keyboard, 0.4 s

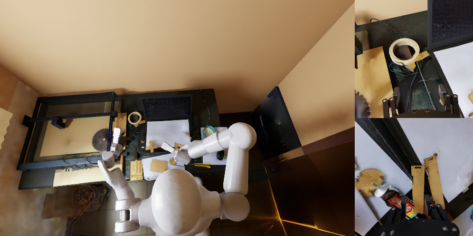R 16 1200 263, -3 95 31, 43 -27 86, 33. L -349 1120 372, 18 58 79, 98 -4 -20, 71. Camera 1268, -1 91 41, 100 1 0

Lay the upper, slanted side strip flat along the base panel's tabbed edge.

R> d11 f6 w1 i4 e1
